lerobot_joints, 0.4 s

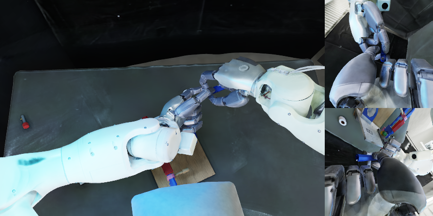R joints 105 -61 -4 109 -76 21 -9, 459 -89 330, 1 42 -91, -95 -27 -13, 13, tips -38 -86 194, -36 -104 194, -20 -77 98, -1 -80 91, 17 -86 81. L joints 94 -37 -6 114 38 -46 2, 461 -93 329, 34 -94 10, 37 4 -93, 36, tips -48 76 197, -47 121 197, -20 75 101, 1 78 94, 18 84 83. Camera 176 51 1037, 33 -2 -94, -6 -100 0
{"right_j1.pos": 104.6, "right_j2.pos": -60.6, "right_j3.pos": -3.7, "right_j4.pos": 109.1, "right_j5.pos": -75.9, "right_j6.pos": 21.1, "right_j7.pos": -8.8, "right_grip.pos": 13, "right_thumb_x.pos": -38.1, "right_thumb_y.pos": -85.7, "right_thumb_z.pos": 194.2, "right_index_x.pos": -36.2, "right_index_y.pos": -104.5, "right_index_z.pos": 194.1, "right_middle_x.pos": -20.4, "right_middle_y.pos": -77.1, "right_middle_z.pos": 98.0, "right_ring_x.pos": -0.7, "right_ring_y.pos": -80.1, "right_ring_z.pos": 91.2, "right_little_x.pos": 16.9, "right_little_y.pos": -86.3, "right_little_z.pos": 80.9, "left_j1.pos": 93.5, "left_j2.pos": -36.8, "left_j3.pos": -6.4, "left_j4.pos": 113.8, "left_j5.pos": 38.0, "left_j6.pos": -46.4, "left_j7.pos": 1.9, "left_grip.pos": 38, "left_thumb_x.pos": -48.2, "left_thumb_y.pos": 75.9, "left_thumb_z.pos": 197.0, "left_index_x.pos": -46.8, "left_index_y.pos": 120.8, "left_index_z.pos": 197.3, "left_middle_x.pos": -20.3, "left_middle_y.pos": 75.3, "left_middle_z.pos": 100.7, "left_ring_x.pos": 0.6, "left_ring_y.pos": 77.6, "left_ring_z.pos": 94.5, "left_little_x.pos": 18.3, "left_little_y.pos": 83.7, "left_little_z.pos": 82.6}

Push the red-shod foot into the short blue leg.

{"right_j1.pos": 104.6, "right_j2.pos": -60.6, "right_j3.pos": -3.7, "right_j4.pos": 109.1, "right_j5.pos": -75.9, "right_j6.pos": 21.1, "right_j7.pos": -8.8, "right_grip.pos": 0, "right_thumb_x.pos": -38.1, "right_thumb_y.pos": -85.7, "right_thumb_z.pos": 194.2, "right_index_x.pos": -36.1, "right_index_y.pos": -104.5, "right_index_z.pos": 194.1, "right_middle_x.pos": -20.3, "right_middle_y.pos": -76.9, "right_middle_z.pos": 98.2, "right_ring_x.pos": -0.6, "right_ring_y.pos": -80.0, "right_ring_z.pos": 91.3, "right_little_x.pos": 16.9, "right_little_y.pos": -86.3, "right_little_z.pos": 80.9, "left_j1.pos": 95.9, "left_j2.pos": -34.9, "left_j3.pos": -8.6, "left_j4.pos": 112.5, "left_j5.pos": 41.1, "left_j6.pos": -45.6, "left_j7.pos": 3.9, "left_grip.pos": 34, "left_thumb_x.pos": -48.6, "left_thumb_y.pos": 75.2, "left_thumb_z.pos": 197.2, "left_index_x.pos": -46.6, "left_index_y.pos": 120.3, "left_index_z.pos": 197.1, "left_middle_x.pos": -20.3, "left_middle_y.pos": 75.4, "left_middle_z.pos": 100.7, "left_ring_x.pos": 0.5, "left_ring_y.pos": 77.7, "left_ring_z.pos": 94.3, "left_little_x.pos": 18.3, "left_little_y.pos": 83.7, "left_little_z.pos": 82.6}
